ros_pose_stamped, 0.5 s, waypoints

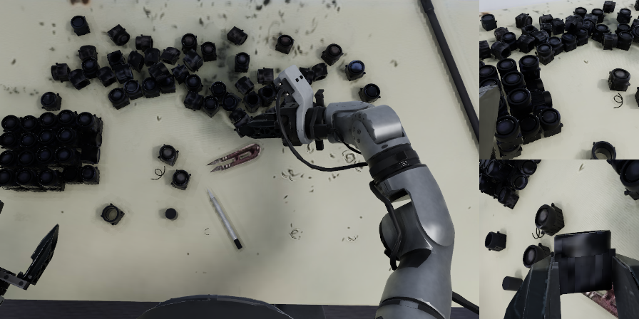R 335 -13 91, 10 89 -45, 58 -42 -69, 26. L 165 285 187, 91 -33 -26, -34 -94 1, 80. Camera 117 -1 731, 24 0 -97, 2 -100 0
right_pose: {position: {x: 0.3349, y: -0.0129, z: 0.0912}, orientation: {x: -0.819, y: -0.236, z: -0.203, w: 0.482}}
right_gripper: {position: 0.0255}
left_pose: {position: {x: 0.1646, y: 0.2851, z: 0.1874}, orientation: {x: 0.783, y: -0.137, z: 0.598, w: 0.108}}
left_gripper: {position: 0.0798}

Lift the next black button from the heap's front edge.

right_pose: {position: {x: 0.3011, y: 0.0378, z: 0.1255}, orientation: {x: -0.760, y: -0.102, z: -0.094, w: 0.635}}
right_gripper: {position: 0.0196}
left_pose: {position: {x: 0.1646, y: 0.2851, z: 0.1875}, orientation: {x: 0.783, y: -0.137, z: 0.598, w: 0.108}}
